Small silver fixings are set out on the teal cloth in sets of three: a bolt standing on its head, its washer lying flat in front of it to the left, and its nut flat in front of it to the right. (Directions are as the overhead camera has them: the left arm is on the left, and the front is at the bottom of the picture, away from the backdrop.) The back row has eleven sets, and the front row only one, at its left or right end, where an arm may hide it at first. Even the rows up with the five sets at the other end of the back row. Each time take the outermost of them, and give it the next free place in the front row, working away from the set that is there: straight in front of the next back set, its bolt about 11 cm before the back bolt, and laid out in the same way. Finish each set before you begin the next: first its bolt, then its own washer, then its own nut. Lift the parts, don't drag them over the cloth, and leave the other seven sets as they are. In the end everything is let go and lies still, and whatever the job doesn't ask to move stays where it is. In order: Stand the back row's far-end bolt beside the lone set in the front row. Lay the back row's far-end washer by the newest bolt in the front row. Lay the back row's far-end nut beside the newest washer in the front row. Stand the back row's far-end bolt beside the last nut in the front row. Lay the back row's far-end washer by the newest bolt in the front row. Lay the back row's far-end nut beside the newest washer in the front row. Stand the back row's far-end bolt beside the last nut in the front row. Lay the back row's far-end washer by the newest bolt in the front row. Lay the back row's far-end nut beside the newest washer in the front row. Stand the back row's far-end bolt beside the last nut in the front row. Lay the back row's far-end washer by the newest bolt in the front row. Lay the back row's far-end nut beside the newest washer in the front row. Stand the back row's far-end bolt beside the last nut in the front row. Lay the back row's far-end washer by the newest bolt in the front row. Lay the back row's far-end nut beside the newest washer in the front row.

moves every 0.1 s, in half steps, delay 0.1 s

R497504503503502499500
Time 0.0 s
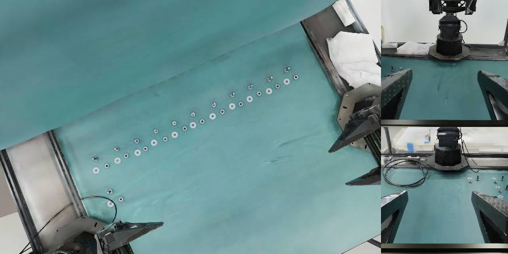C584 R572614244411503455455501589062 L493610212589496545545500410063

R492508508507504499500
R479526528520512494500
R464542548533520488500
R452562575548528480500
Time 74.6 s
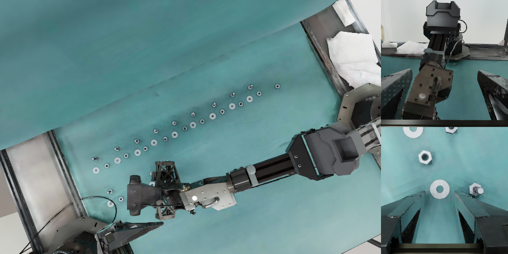C584 R474686226452588500499499600027 L493610212589496545545500410063

R515436515498496499500
R542452538500492496500
R563472565501488492500
R589482591501486487500
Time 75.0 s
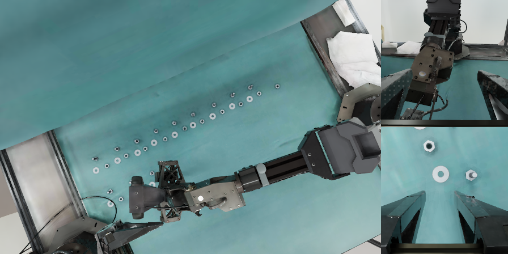C584 R479678227454589498494499600027 L493610212589496545545500410063

R608488612501486483500
R618492619502484481500
R624494615502484481500
R627498610502482479500
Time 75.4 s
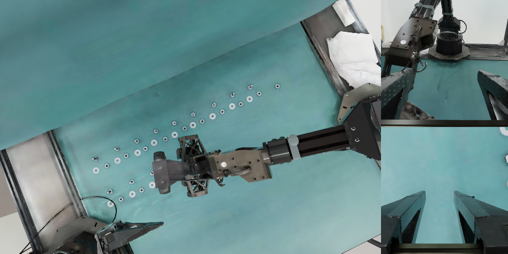C584 R497675244463593494482499598027 L493610212589496545545500410063

R628502606502482479500
R630506607504484480500
R632508608505484478500
R635514607506484476500
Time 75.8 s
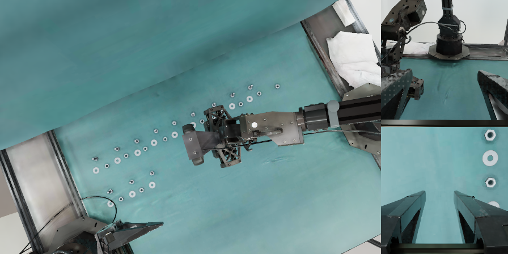C584 R518673262473596493469498595027 L493610212589496545545500410063

R636518603506484476500
R636520603506484476500
R636522603506484476500
R637522601506484476500
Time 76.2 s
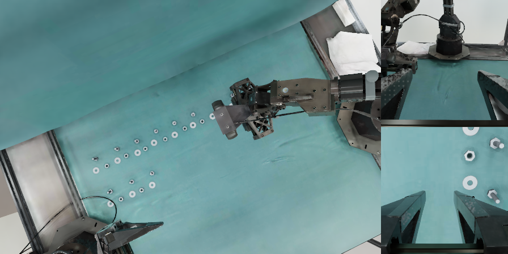C584 R539673280484599495457498590027 L493610212589496545545500410063

R637524601506482476500
R628526591506484476500
R620528581505488478500
R593532556504492482500
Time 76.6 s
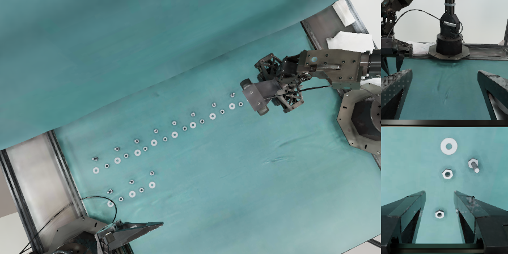C584 R559674297493600499447497585027 L493610212589496545545500410063

R571534537502494486500
R547534516498496488500
R532532507498498490500
R522526501497500492500
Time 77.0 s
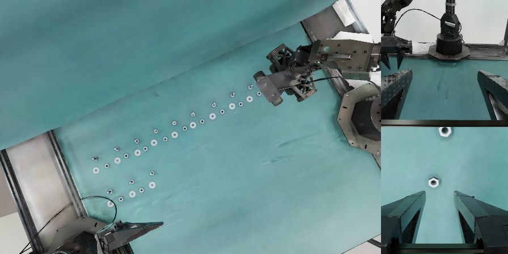C584 R567676304497600502443497582027 L493610212589496545545500410063

R522524499495500491500
R523524497496502489500
R521524496496502489500
R521524496496500489500
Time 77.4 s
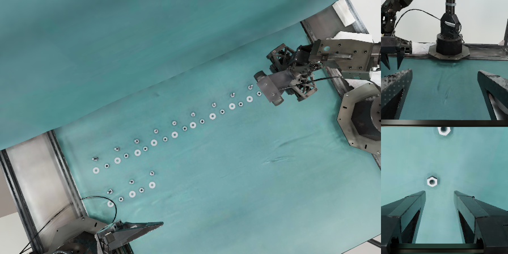C584 R568676304497600502443496582027 L493610212589496545545500410063

R521524496495502491500
R517520496497502492500
R512514498498500495500
R505508498
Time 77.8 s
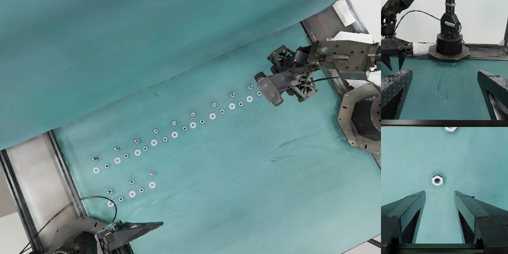C584 R570678304500600501443499582027 L493610212589496545545500410063

R504504500
hold
hold
hold
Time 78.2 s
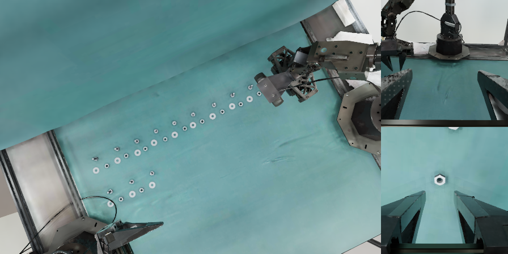C584 R570679303501600500443500582027 L493610212589496545545500410063

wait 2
R498508499
R498520499498502499500
R500530500
R501534498
R500530500
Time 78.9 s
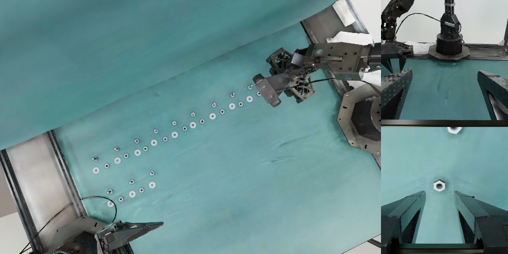C584 R570682303501600500443501582027 L493610212589496545545500410063

R500526500
R500518500
R502512501
R502506501
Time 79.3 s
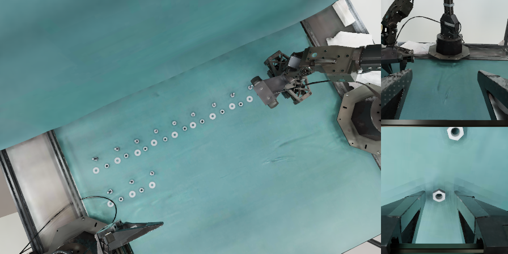C584 R570687303501600500444501583027 L493610212589496545545500410063

hold
hold
hold
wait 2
R501500498500500500473
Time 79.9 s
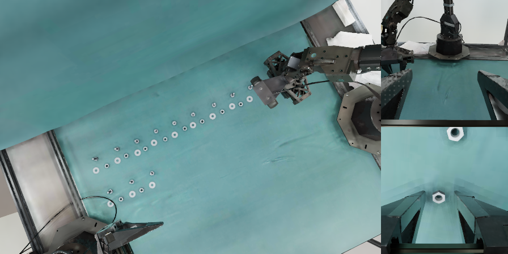C584 R570687303501600500444501583027 L493610212589496545545500410063

R500500500500500500473
R500500500500500500487
R500500500500500500490
R500500500500500500490
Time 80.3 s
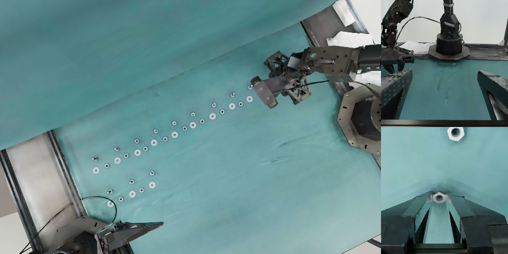C584 R570687303501600500444501583011 L493610212589496545545500410063

R500500500500500500490
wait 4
R500490500
R500482500
R497464501
R492448503
R475444491501502507490
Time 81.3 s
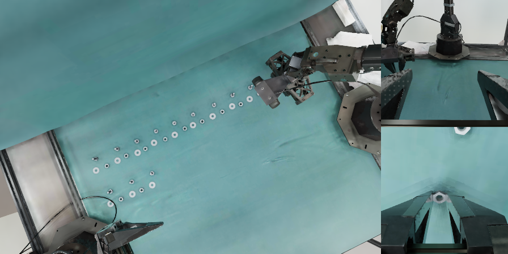C584 R572685303503600499444503583011 L493610212589496545545500410063

R460444481500502509490
R428458451498504510490
R401468426494506513490
R378478403494506515490
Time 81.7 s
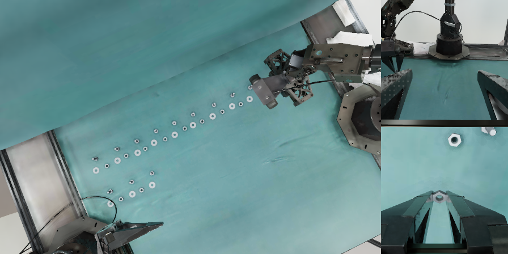C584 R565678299500600498447502585011 L493610212589496545545500410063

R371482396494508515490
R366482392494508515490
R364480391493508517490
R364480391493510517490
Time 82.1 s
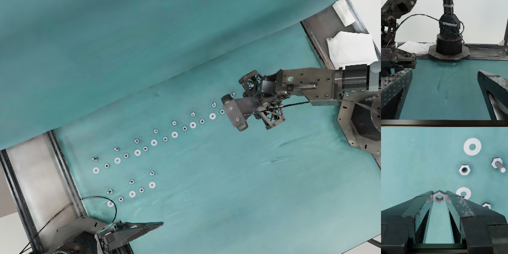C584 R541675280491599494453501589011 L493610212589496545545500410063

R364482391493510517490
R365480389494510519490
R363478388494508519490
R366480387494508519490
